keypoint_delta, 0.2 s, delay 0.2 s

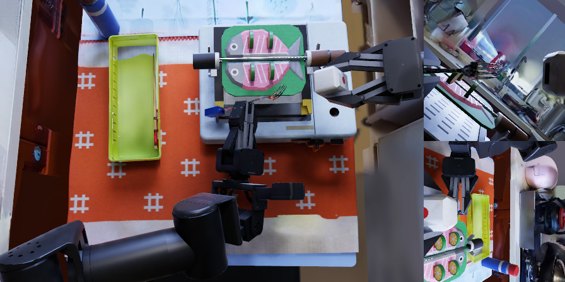R 185 552 198, -87 48 -2, -2 0 100, 40. L 47 661 184, 8 -9 99, 65 76 2, 13. Camera 843, -2 98 19, 100 2 0

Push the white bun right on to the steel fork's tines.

R500500500499500539501500460 L492507499493490500510509500
